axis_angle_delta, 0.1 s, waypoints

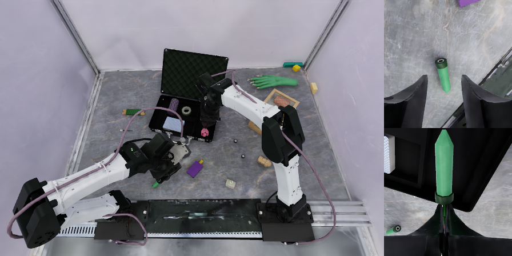R 346 -15 86, 20 20 -96, -1 -98 -20, 4. L 138 142 75, 20 -34 -92, -85 -53 1, 42. Camera -112 15 859, 49 3 -87, 1 -100 -3

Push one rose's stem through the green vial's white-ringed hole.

right position: 1.9 -1.0 -0.2; rotation: -0.64 -0.28 -0.72 11.0; gripper: 0.0
left position: -0.5 2.2 -1.2; rotation: 0.43 0.21 0.88 9.1; gripper: 4.2
